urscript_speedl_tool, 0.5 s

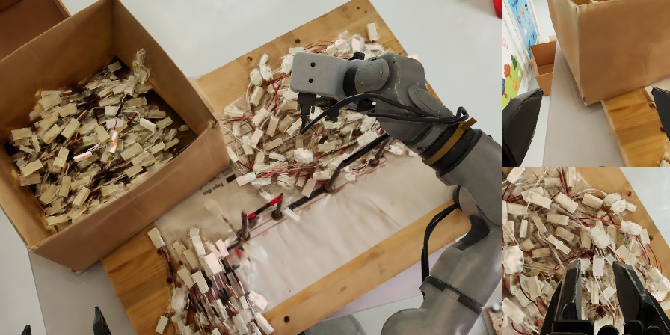R 95 750 336, -41 87 29, 15 -25 96, 25. L -232 727 13, -24 32 92, 97 -1 26, 82. Camera 873, 0 96 29, 100 0 0

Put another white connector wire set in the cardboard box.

speedl(in_tool([-0.037, 0.005, 0.011, 0.01, -0.03, 0.03]), a=5) # right
rq_move(174) # right
speedl(in_tool([0.000, 0.000, 0.000, 0.00, 0.00, 0.00]), a=5) # left
rq_move(0) # left
